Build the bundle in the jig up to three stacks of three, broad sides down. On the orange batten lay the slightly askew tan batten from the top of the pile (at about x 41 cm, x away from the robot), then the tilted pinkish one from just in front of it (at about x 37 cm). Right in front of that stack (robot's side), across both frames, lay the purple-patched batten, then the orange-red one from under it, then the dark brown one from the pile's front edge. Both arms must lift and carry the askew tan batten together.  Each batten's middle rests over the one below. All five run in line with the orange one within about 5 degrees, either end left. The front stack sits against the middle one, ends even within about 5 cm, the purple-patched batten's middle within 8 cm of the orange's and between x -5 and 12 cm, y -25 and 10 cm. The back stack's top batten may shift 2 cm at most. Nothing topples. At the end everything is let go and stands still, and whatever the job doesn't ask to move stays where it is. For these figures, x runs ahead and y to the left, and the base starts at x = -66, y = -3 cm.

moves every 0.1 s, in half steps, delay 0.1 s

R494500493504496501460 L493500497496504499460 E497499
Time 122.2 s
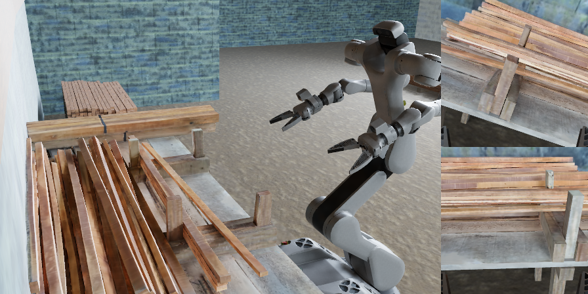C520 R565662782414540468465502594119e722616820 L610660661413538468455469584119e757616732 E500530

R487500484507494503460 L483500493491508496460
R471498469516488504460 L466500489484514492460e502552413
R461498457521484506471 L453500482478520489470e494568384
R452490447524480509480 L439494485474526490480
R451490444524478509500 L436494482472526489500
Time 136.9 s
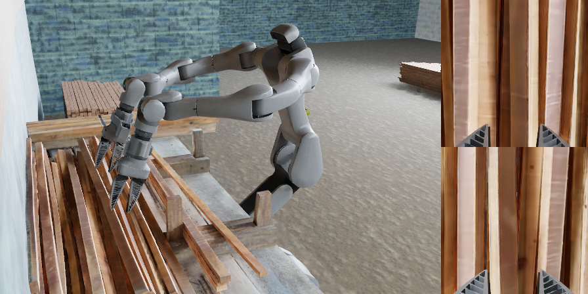C520 R385673672461591485416458465044e463602753 L419673589468594486587535535044e529576601 E500530

R501520496 L499518504
R503510497e497494503 L500508504e494492504
R503504497e496492505 L500502504e497490503
R496494499 L496492500
L498496499
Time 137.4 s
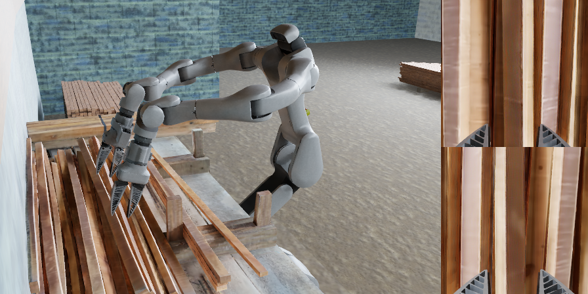C520 R386677671462591485416459464044e463603753 L419677589469594487587534535044e528576602 E500530

hold
hold
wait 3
R496510499 L496510499
R493518497 L494520498
R491532494 L492534499
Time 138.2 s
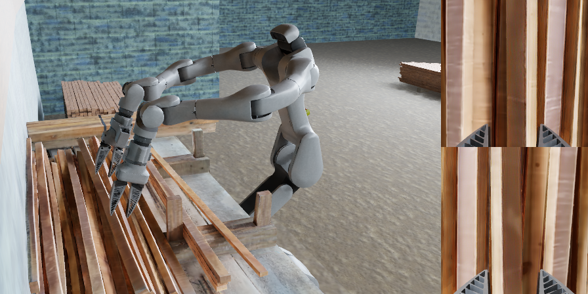C520 R385677671462591485416459465044e463603752 L418677589468594487587535535044e527577602 E500530

R490540492 L489542500
R493538491 L489538500e475508520
R495532490 L489532500e477504521
R491524490 L479514494
R489516489e503494482 L479512494
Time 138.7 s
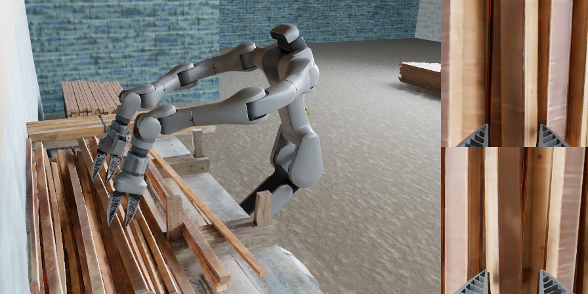C520 R381684670461591485416459465044e465606748 L415685588469594487587534535044e523579606 E500530

R490510487e503492482 L480514496
R483498489 L478514496
R487498490 L480514496
R490498492 L482516497
R498494495 L487518499
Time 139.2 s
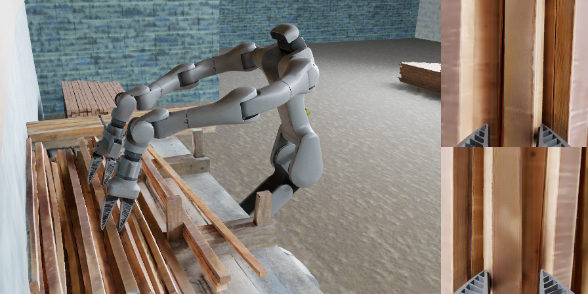C520 R378686669462591485416459465045e467605743 L410688586468594487587534535044e517580612 E500530

R503490497 L489516500
R507492498 L493512502e482504525
R506494502 L495510502
R500500500 L500500500 B500500500
R500500500 L500500500
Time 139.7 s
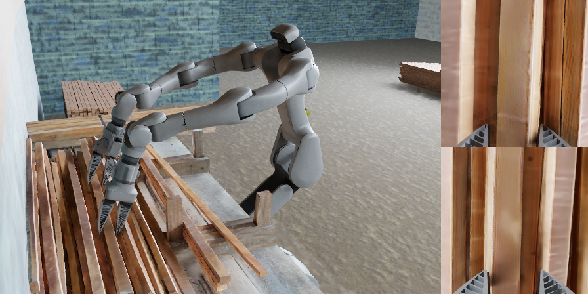C520 R377685668462591485416459465045e466604744 L408691586468594488587534535045e514582616 E500530

L497496497
L498498495
L499496497
L499496497
L499498497
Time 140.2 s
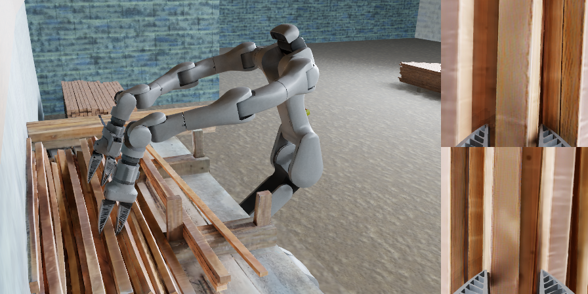C520 R378684668462591485416459465045e466604743 L408691586468594487587534536045e514582616 E500530

L500498496
hold
hold
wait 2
R502498501 L500498500
R502494501
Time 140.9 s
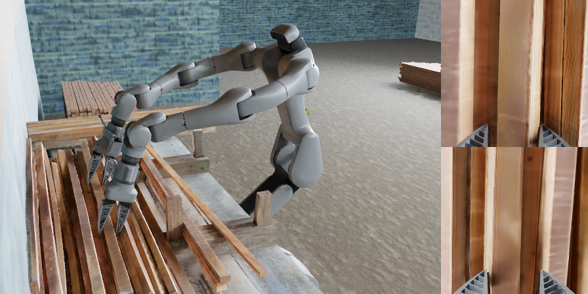C520 R378684668462591485416459464045e466604743 L408691586468594487587534535045e514582616 E500530

R501492503 L502498501
R501494503
R502496501
L501500496500498500460
L501500496500498500460
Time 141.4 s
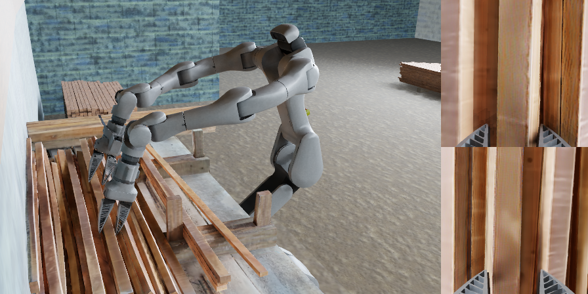C520 R378683668462591485416459464045e466604744 L408691586468594487587534535037e514581616 E500530

L501498498502498501464
L501500498502498501464
L501500498500500500464
R501498503498500499506 L502498501
R503498503498500499506 L501494503
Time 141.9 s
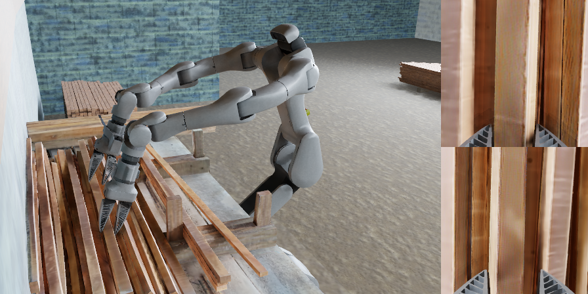C520 R379683668462591484416459464046e466603745 L408690586468594487587534535037e514581615 E500530

R505494504496502499500 L502486501498498499490
R508492501 L504478501
R509492504494502498500 L504474501496500499490
R509494504494502498500 L503476499494500498490
R507496505 L501482498
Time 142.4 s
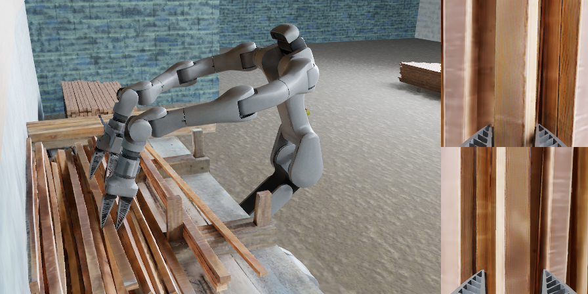C520 R380681669463591482415459466050e464603749 L409687587469594486587534536037e515579614 E500530

R506496502496500499500 L501486498
R504496500 L503486499
R504498501496502499500 L501486498496500500490
R506498500 L501488496
Re494492509 L501492496e497484503
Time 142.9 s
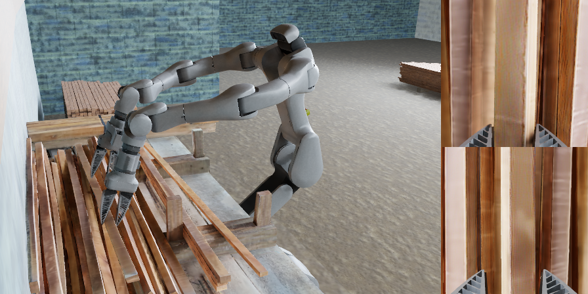C520 R381680670464591481415459467050e464603752 L410683587470594484587534535037e516577613 E500530

R503498499e495492507 L501492496e496484505
R497490501497500501500 L494480498
R498494499 L496488500
R496496499
hold
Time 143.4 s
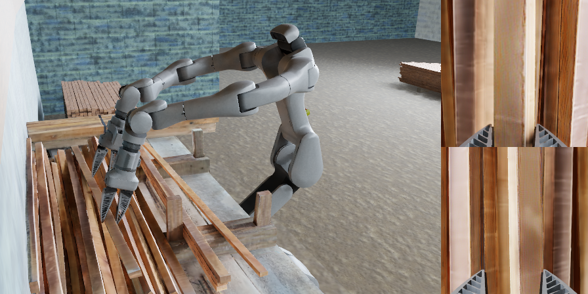C520 R382680671464591480415459468050e463603754 L410682586470594482587535535037e516575613 E500530

hold
hold
hold
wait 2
R493508497
R485514494
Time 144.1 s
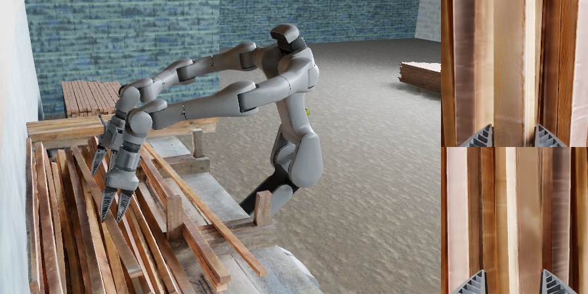C520 R381680670464591480414459469050e463603753 L410682586470594483587535535037e516575613 E500530

R483520489500496500500
R484522487
R485520490
R490514492
R494512493
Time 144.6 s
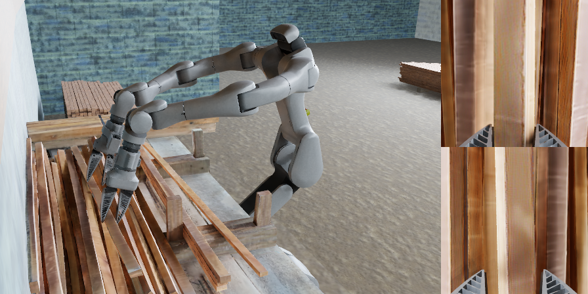C520 R377685668464591479415459468050e465604748 L410682586470594483587535535037e516575613 E500530

R495514496
R495512496
R497512497
R497510497502498501500
R497510497
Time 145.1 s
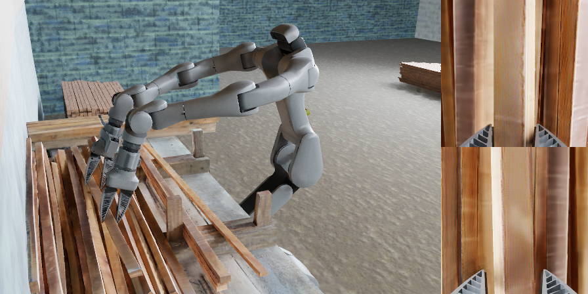C520 R376687668464591479415459468050e466605745 L410682586470594483587535535037e516575613 E500530

R497512497
R498508499502498501460
R499504502502498501460
R499502502500498500464
R501502503500498500464
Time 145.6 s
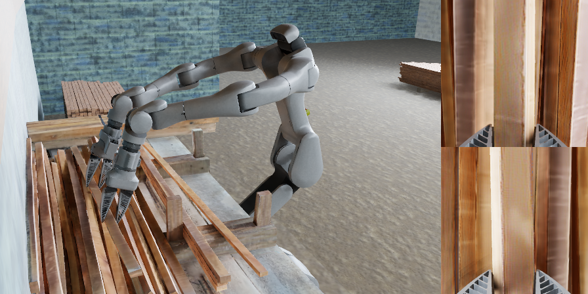C520 R375688667464591479415459467037e467605743 L410682586470594483587535535037e516575613 E500530

R501502503502500501464
hold
hold
hold
hold
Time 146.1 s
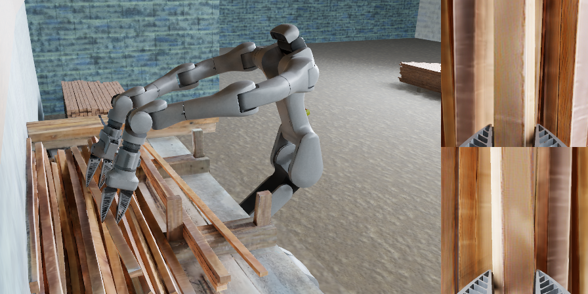C520 R375688667464591479415459467037e467605743 L410682586470594483587535535037e516575612 E500530

R501498503 L500496500
R501494503 L502494501
R504484501 L504488501
R506476502 L504482501502500501490
R507458503504500500490 L507472503504500500490
R511444504507500498490 L510464506507498498490
R520434510507500498490 L521456512508498497490
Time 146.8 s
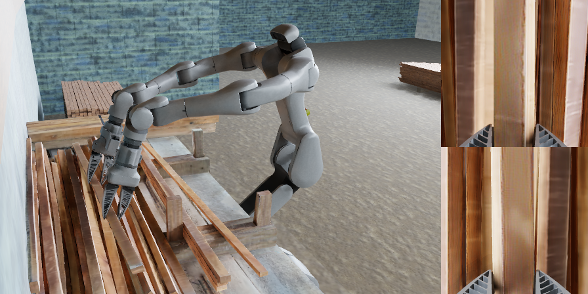C520 R377683668465592481414461466037e465603745 L412678587471594485588533535037e519573610 E500530

R530434516508498497490 L534454518509498495490
R541442522506498496490 L544456524507498494490
R548450525504498495490 L551458529504498495490e539456472
R535468520 L537472521e526460482
R533468519501500498490 L533464519503500499490
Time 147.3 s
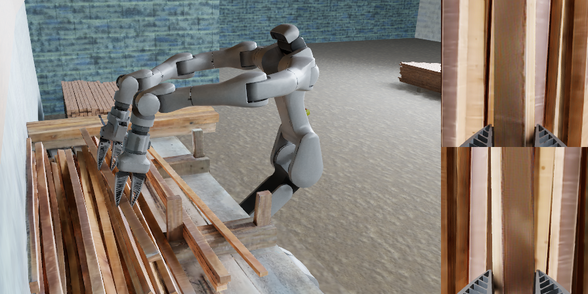C520 R387672673470594486413467463037e461595752 L422669592476596489589526538037e525565605 E500530

R546464525500500496490e484456545 L546462526504500495490
R538472519e486454535 L539472522
R534464518501498498490 L538472519501498496490
R548462521501498496490 L553470525502498494490e531458491
R540470518 L541478520e526458495
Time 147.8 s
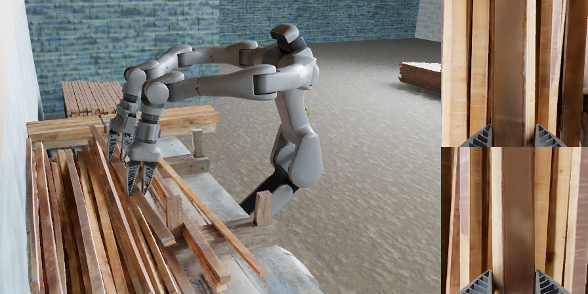C520 R398666678474596487412471463037e459588761 L433662598480598491590522538037e532559601 E500530

R536470518501500498490e496460526 L538468519501500498490
R549468523501500496490e495452530 L550466526
R537468516 L540474520503498499490
R539470515501498498490 L544480519503498497490
R556474522501498496490 L559480525504498495490e534462496
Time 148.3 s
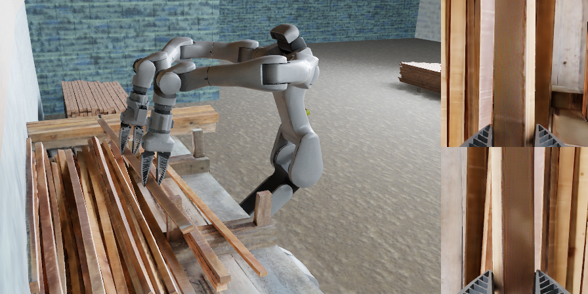C520 R409660683477597488411474462037e458580768 L444656603482598492590519539037e539552599 E500530

R545478517e502462522 L546484520e527460502
R538480519501500498490e502460522 L539476522500500500490
R547478523 L552480527501498498490
R540484518501498498490 L545490522
R545494517 L548500521501498496490
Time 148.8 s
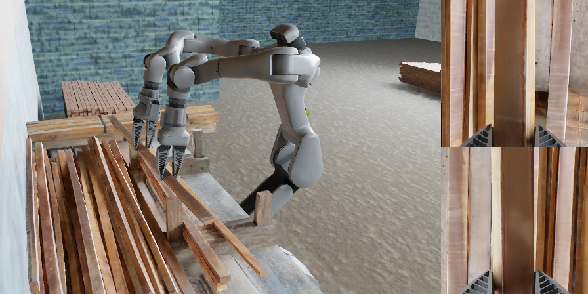C520 R421657689480598490410478461037e458574773 L457653609486599493590516540037e547546598 E500530

R558502523501500496490 L561508526e532484495
R545502517e504482517 L546506520503500497490e526480499
R537510515e503488519 L540506518
R544514519 L549518523502500501490
R541514516500498500490 L545520522
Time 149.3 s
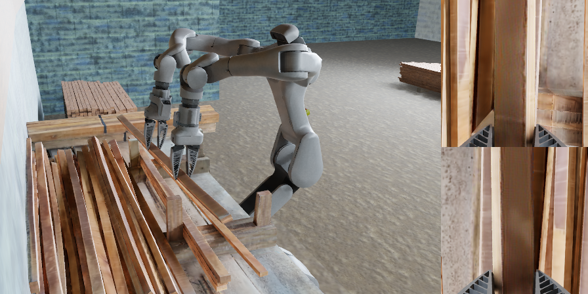C520 R435660695482598491410480461037e458573777 L470656614487599494591514540037e553544596 E500530

R537522515 L544528519
R542528514 L547536518501498498490e516508493
R542528514 L544536519e513506494
R524516509500498500490 L529522514
R520514508 L525522512
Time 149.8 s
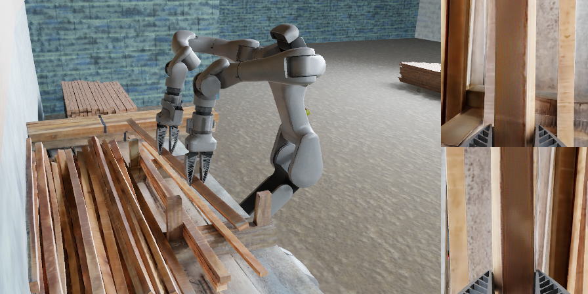C520 R444666698483598491410481461037e459575780 L479663618488599494590513541037e558547594 E500530

R524516509e501482498 L527524513503500499490
R519512505e500480496 L522520509
R511502500 L516514504
R507502498 L512512503
R506502500502500501490 L511510504
